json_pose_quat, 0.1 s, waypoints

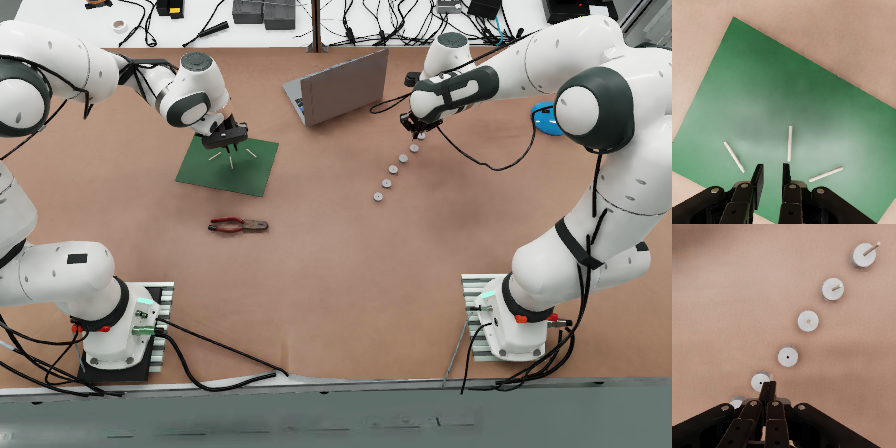R 510 -310 99, -1 3 -100, -2 -100 -3, 3. L 495 269 64, 0 0 -100, -27 96 0, 22. Camera -222 -25 1076, 40 -3 -91, -3 -100 2
{"right": {"position": [0.510, -0.310, 0.099], "rotation": [0.014, -1.000, 0.009, 0.004], "gripper": 0.003}, "left": {"position": [0.495, 0.269, 0.064], "rotation": [0.001, -0.138, 0.990, -0.001], "gripper": 0.022}}

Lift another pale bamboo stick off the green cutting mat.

{"right": {"position": [0.517, -0.327, 0.072], "rotation": [0.000, -1.000, 0.007, 0.003], "gripper": 0.000}, "left": {"position": [0.494, 0.286, 0.036], "rotation": [-0.002, -0.123, 0.992, 0.000], "gripper": 0.021}}
